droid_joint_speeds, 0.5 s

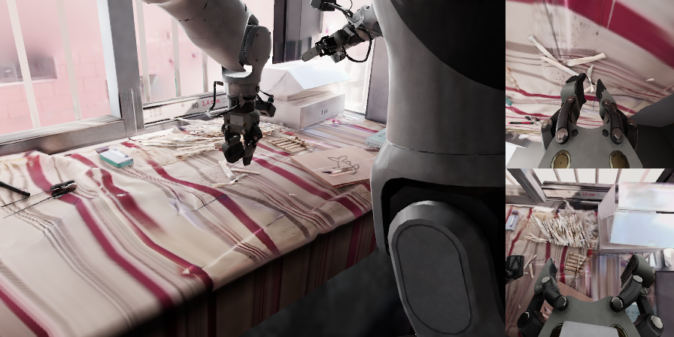R joints -89 -80 94 -127 -76 -3 63, 459 -243 224, 82 13 -56, 14 -99 -3, 121. L joints 8 -70 19 -82 17 -4 -62, 374 78 44, 0 0 -100, -95 -30 0, 17. Camera -286 621 397, 69 -60 -40, -65 -76 1

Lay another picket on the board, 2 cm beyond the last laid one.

[0.00, 0.00, 0.00, 0.00, 0.00, 0.00, 0.00, 0.00, 0.04, 0.01, -0.05, 0.01, 0.02, -0.01, -0.02, 0.85]
